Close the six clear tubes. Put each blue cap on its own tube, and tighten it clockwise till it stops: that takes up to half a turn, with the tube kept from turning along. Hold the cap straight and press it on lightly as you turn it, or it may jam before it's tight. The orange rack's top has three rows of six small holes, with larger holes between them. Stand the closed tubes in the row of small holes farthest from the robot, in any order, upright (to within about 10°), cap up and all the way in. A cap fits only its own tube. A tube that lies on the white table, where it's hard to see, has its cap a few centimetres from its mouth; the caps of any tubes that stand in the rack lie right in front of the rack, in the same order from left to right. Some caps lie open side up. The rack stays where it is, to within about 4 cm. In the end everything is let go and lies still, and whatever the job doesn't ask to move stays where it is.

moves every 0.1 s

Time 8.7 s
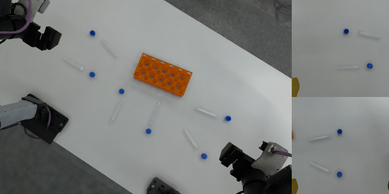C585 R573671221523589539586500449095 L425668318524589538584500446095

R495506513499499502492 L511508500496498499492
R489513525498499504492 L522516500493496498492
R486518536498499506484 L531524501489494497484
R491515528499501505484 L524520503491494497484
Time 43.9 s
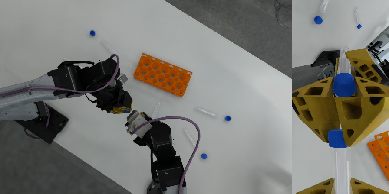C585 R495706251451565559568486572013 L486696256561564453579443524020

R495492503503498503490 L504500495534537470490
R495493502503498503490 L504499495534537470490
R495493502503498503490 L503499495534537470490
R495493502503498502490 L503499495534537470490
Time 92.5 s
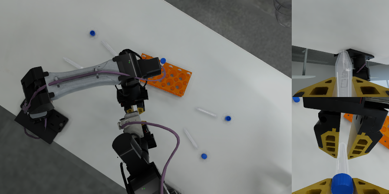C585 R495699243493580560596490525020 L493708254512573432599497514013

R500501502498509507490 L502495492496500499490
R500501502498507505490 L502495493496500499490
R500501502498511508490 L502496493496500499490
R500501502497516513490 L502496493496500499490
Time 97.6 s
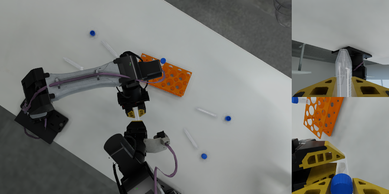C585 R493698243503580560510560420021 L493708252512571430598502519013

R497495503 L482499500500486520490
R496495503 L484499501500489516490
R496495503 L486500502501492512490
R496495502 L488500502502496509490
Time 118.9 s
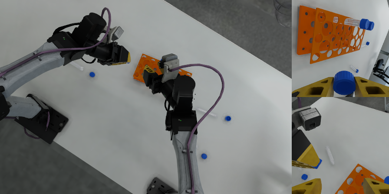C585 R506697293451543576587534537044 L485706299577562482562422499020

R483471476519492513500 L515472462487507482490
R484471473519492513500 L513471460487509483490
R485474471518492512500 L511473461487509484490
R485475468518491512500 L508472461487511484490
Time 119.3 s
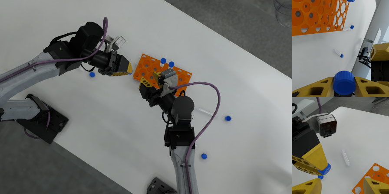C585 R503695284444530577581538544044 L487700289582550473553415505020

R485475465518490512500 L505473460487512485490
R485477462517490511500 L503474460487512486490
R486478460516490510500 L500474459487514487490
R486478459516490509500 L496475458487514488490
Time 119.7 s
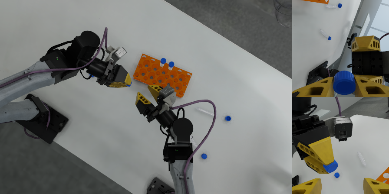C585 R498693271435513575573541555044 L486693277584535458544411513020

R487481458516490509500 L494476459488515488490
R490483471513492506500 L496482470491512491490
R491485474511493505500 L496484473492511492490
R492486476510494505500 L497486476493511493490
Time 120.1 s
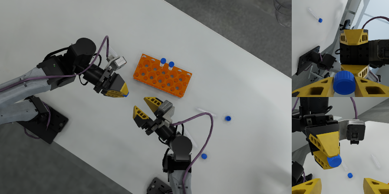C585 R496691261430502572566540563044 L484689268581526448540410518020

R492490474509494504500 L495489474494511493490
R493492477508494504500 L495489477495510493490
R495492482507495503500 L496490480496509494490
R496492487506496502500 L498491486497507495490
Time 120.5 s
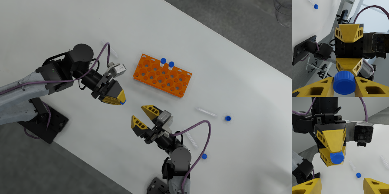C585 R494690254427496568562539568044 L483687262578520441538410520020

R495493490505497502500 L501493487498507495490
R493494493505497502500 L502496487498506496490
R493496494504497502500 L503497486498506496490
R494497495503498501500 L503497486498506496490
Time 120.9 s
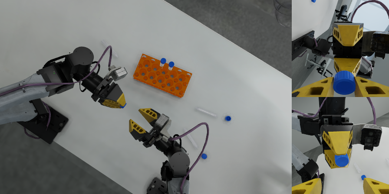C585 R492688252425493566560537571044 L483686259577518438538410521020

R494499496503498501500 L503497487499505496490
R494500496 L503497489499505496490
R497499498 L502497492499504496490
L502498495500503496490
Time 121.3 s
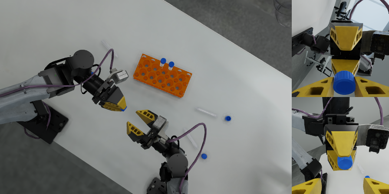C585 R490688250424492564558536573044 L483685257576517437537410521020

L502499496500503497490
L502499496500503497490
L502499496500503497490
R501502501 L502499496500503497490
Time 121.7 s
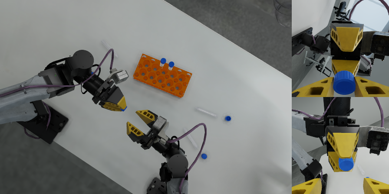C585 R490687250424490564558535574044 L483685257576516437537410522020

R501503501 L501499496501503497490
R501503502 L501499496501503497490
R501502502 L501499496501503497490
R501503502 L501499496501503497490
R501503502 L501499496501503497490
R501503502 L501499495501503497490
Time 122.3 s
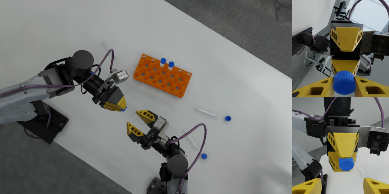C585 R490687250424490564557535574044 L483685257576516437537410521020

R501503502 L501499496501503497490
R501503502 L501500497500502497490
R501502502
R501501501 L501502499
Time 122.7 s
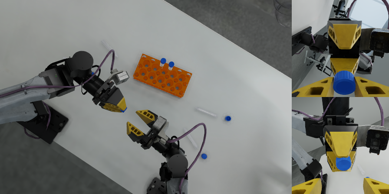C585 R490688250424490564557535574044 L484685256575515436535409521020

R500501501
hold
L501501499
L501502499
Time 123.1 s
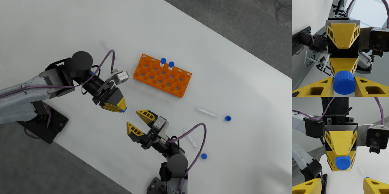C585 R490688250424490564557535574044 L484684256575514436535408520020

L501502499
L501503499
L501503499
R496499505500500501500 L501503499
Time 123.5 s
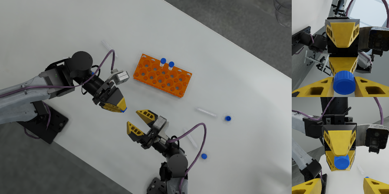C585 R490688251424491564558536573044 L484684256575514436534408520020

R492498508500499502500 L501503500
R489496511501498503500 L501503500
R490490511503499503500 L501503500
R493485509505500503500 L501503500
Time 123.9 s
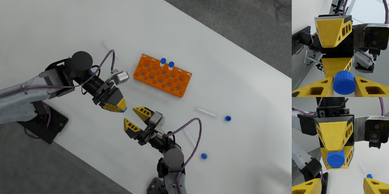C585 R487691253423492564556540573044 L484684256575514435534408520020

R494483507505500502500 L501503500
R494485508505500502500 L501503500
R494486508504500502500 L501503500
R494489508503500501500
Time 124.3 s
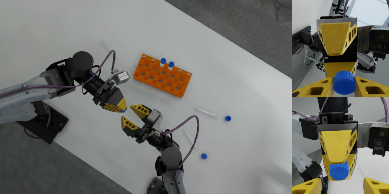C585 R485690255423490563555539573044 L484685256575514435535409521020

R494489507503500501500
R495489507504500501500
R496491505
R498491504
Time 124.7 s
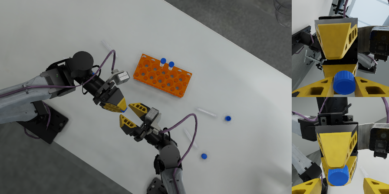C585 R484690256423490563555540573044 L484685256575514435535408521020

R499489502503500500500
R499489502503500500500
R499489502503500500500
R498489502503500500500
R498489502503500500500
R498489502503499500500
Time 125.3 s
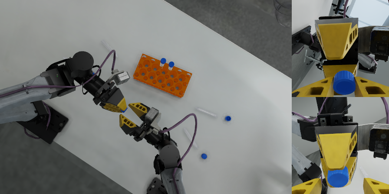C585 R484689256424490564556540573044 L484685256575514435535409521020

R499489501503499500500
R499490501503499500500
R499491501503499500500
R499491501503499500500
R499490501503499500500
R499491501
R499491501503499500500
R499491501503499500500
R499490501503499500500
R499491501503499500500
R499492501
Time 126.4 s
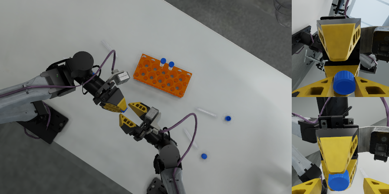C585 R484689256424489564556539573044 L484685256575514435535409521020

R499493500
R499493500
R499493500
R499493500
R499493500
R499494500
R499495499
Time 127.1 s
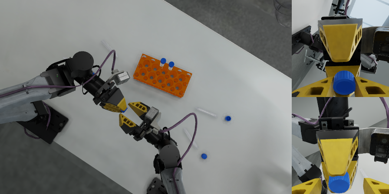C585 R484688257424489564556539574044 L484685256575514435535409521020

R499495499
R499496499
R499496499
R499496499
R499496499
R499497499
R499497499
R500497499
R500497499
R500497499
R500497499
R500497499
R500497499501500500492
R499497499501500500492
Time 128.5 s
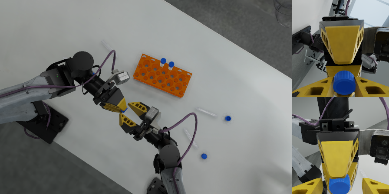C585 R484688257424488564555538574039 L484685256575514435535409521020

R500497499501500500484
R500497499501500500484
R500497499501500500484
R500498499501500500485
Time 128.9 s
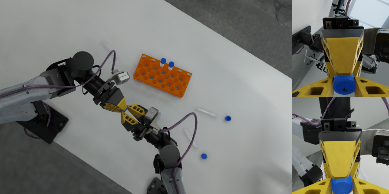C585 R483687257423488563555538574021 L484685256575514435535409521020

R501498500501501500487
R500498500501501500487
R501498500501501500492
R501498500501501500492
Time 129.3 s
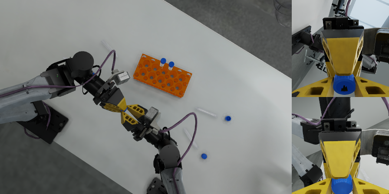C585 R483687257423488563555538574020 L484685256575514435535409521020

R501498500501501500492 L500499500501500500523
R501498500 L500499500501500500523
R500498500 L500499500501500500517
hold
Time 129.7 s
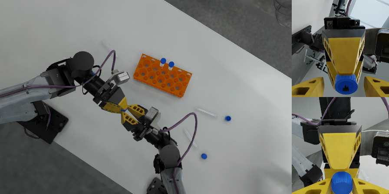C585 R484687257423488563555538574020 L484685256575514435536409521041

hold
L501498500
L493497510501499500500
L485495519
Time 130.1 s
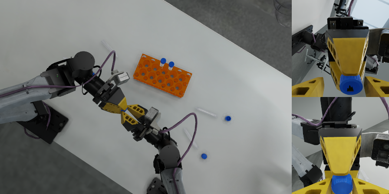C585 R484687257423488563555538574020 L483686256574515435536409520042

R503511510499501493490 L487497526500496504500
R506524519497502486490 L493497527500494506500
R506526520496502485490 L497498516500496505500
R508539522493501481490 L504507518499493510511
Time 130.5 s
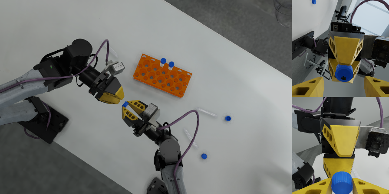C585 R485688261424494565561531573020 L481685264577519439539411522044

R509550522490499478490 L511516523498489514511
R508546517490499482490 L512515523499488513506
R510549514489496480490 L513518528500486515500
R512552510489494478490 L514520532500483517500
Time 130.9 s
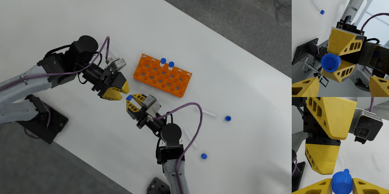C585 R488698267426512566567522571020 L484689269579528446548416527052

R510542508491494483490 L512516528500486514500
R512545503489492483490 L510521530500485516500
R512549498488490482490 L509524533500483519500
R516549496487487481490 L509527538501481522500
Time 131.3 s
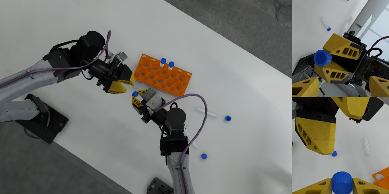C585 R493707271427530562567513573020 L488694276580540456556424532052

R517550492487486482490 L507530540501480524500
R516546483486483485490 L503533540501480525500
R515543477485481487490 L500534540501480525500
R514536472485480491490 L495535539502480526500
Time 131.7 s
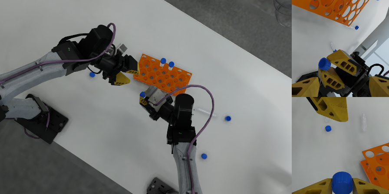C585 R501716270429548551561507579020 L490702286575558469566436540052

R513530469486479494490 L492535538503480526500
R511523464486479498490 L488534538503481527500
R509517461486479501490 L486534537504481527500
R507508460487480505490 L482534537504482528500
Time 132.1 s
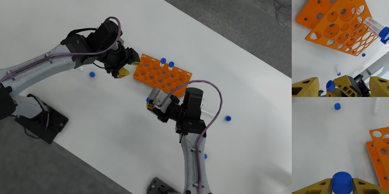C585 R507720265427558535547507588020 L490710295564575482572450547052

R506501459487481508490 L478533535504482528500
R505494459488482512490 L475532535505483528500
R504487460489484514490 L472531534505483529500
R502480462490486517490 L469529533506484529500
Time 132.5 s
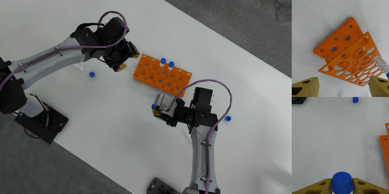C585 R511718259422559520532510594020 L486717304546588493576464554052

R501473464490488519490 L466527532506484530500
R502467467491490522490 L463525530507485530500
R503462470491492523490 L461523529507486531500
R499471476491496521490 L459520529508487531500
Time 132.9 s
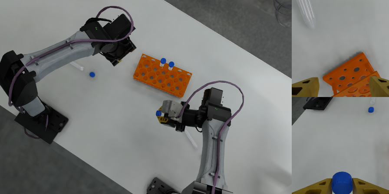C585 R514711254415552511521513597020 L482723310527596502577477559052

R495480482490499517490 L459518527508488530500
R492488487490501514490 L464513520506490524500
R494492492490502512490 L465511517505491522500
R495494495490503511490 L467509516505492521500
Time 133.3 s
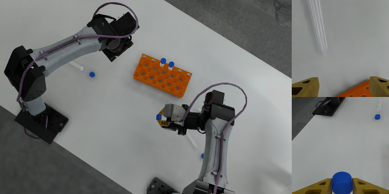C585 R514707250412547508516514598020 L476726316508599509577488563052

R496495496490503510490 L470508516505493520500
R496495497490503510490 L472508513504493518500
R496495497490504510490 L474508510504494516500
R496495497490504510490 L476508509503494514500
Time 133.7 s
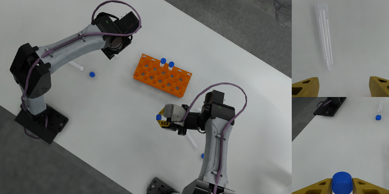C585 R514707250412546507515514598020 L472727320496599513576495564052

R496496497490504510490 L478509509503495513500
R496496497490504509490 L480510508503495512500
R496496497490504509490 L480510508503495512500
R496496497490504509490 L481508507502495510500
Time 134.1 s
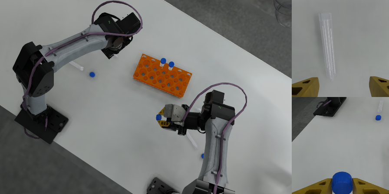C585 R514707250412546507515513598020 L470730321489598516576498565052

R496496497490504509490 L483506505501496509500
R496496497490504509490 L484504504501496508500
R497496497490504509490 L485503504501496507500
R497497497492503507490 L485503504501496507500
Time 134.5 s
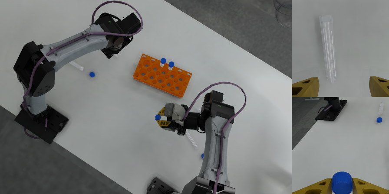C585 R513707250410542507516519597020 L470730321488598516576498566052

R499498497494502504490 L485503504501496507500
R500498497496501503490 L485503504501496507500
R500499497497501502490 L485503503500496507500
R500499498497501502490 L485503503500496507500
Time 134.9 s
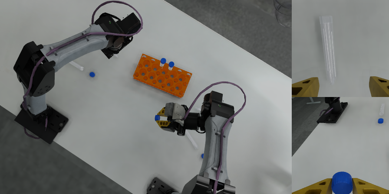C585 R512706250409541506516521596020 L470730321488598516576498566052

R501499498498501501490 L485503503500496507500
R501500498497501501490 L485503503500496507500
L486503503501496507500
L488503503501497506500
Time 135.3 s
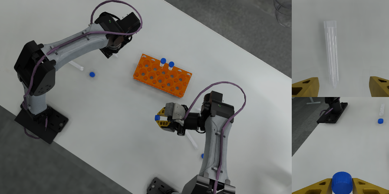C585 R512706250409540506516521596020 L468730322486598516574500567052

L491502501501498504500
L494501501500499503500
L494501500
L495501500
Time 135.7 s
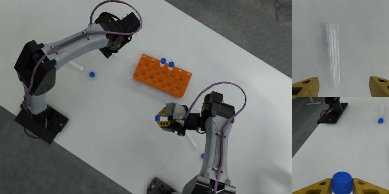C585 R513706249409540506516522596020 L467731322484597516574501567052

L495501500
L495501501
L496501501
L496501501
L496501500
L495502500
L495502500
L495502500
L492510500
L489517499
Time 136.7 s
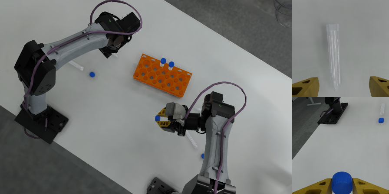C585 R513706249408540506517523596020 L467731322484597516574501568052

L488521499
L491521499
L496516502
L498514502
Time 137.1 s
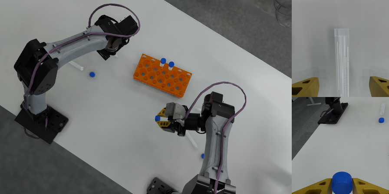C585 R513706249408540506517524596020 L464736322482597515573503568052

L497513501
L497513501
L496514500
L496514500
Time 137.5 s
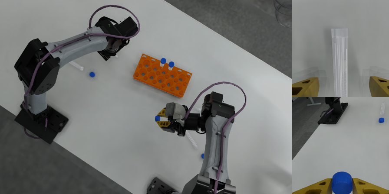C585 R513706249408540506517524596020 L464739322483597516573502568052

L496514500
L496511500
L496508500
L496506500
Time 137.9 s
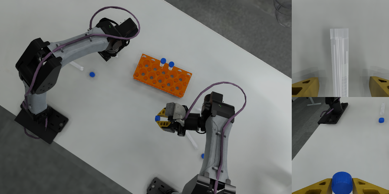C585 R513706249408540506517524596020 L465741322483597516573501568052

L496505500
L496505499
L495505499
L495505499
L495505499
L495505499
L495505499
L496504499
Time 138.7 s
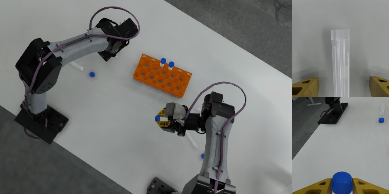C585 R513706249408540506517524596020 L464741322483597516573502568052

L497503500
L497503499
L497503499
L498503499
L498502500
L498502500
L498502500
L498502500
L498502499
L498502499
L499502499
L499501500
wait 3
L499501500500500501492
L499501499500500501492
L499501499500500501484
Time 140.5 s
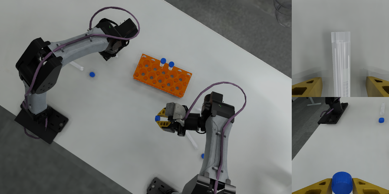C585 R513706249408540506517524596020 L464742322482597517573502568043

L499501499500500501484
L499501498499500501484
L499501498499500500484
L498501497499500501484
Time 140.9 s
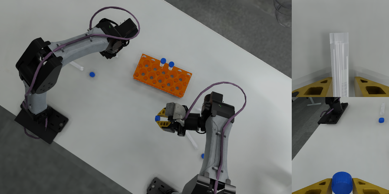C585 R513706249408540506517524596020 L464742322482597517573501568018

L498501497499500501487
L498501497499500501490
L498501497499500501491
L498501497499500501495
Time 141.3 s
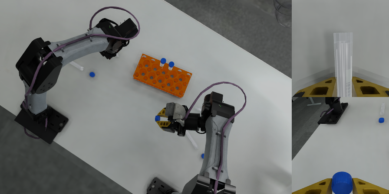C585 R513706249408540506517524596020 L464742322482597517573501568013

L498501497499500501495
L498488497499501501495
L498476497499503501490
L496470498501508501490
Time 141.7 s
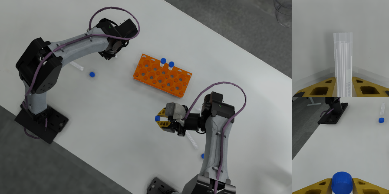C585 R513706249408540506517524596020 L462741321480597515574505567013

L498466502504513500490
L497467504507518500490
L495471504509522501490
L493478503510525502490
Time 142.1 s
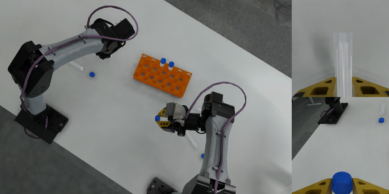C585 R513706249408540506517524596020 L459736321479596520583507555013

L495481505510527502490
L498480507511528502490
L501479509513528502490
L501478508514528502490
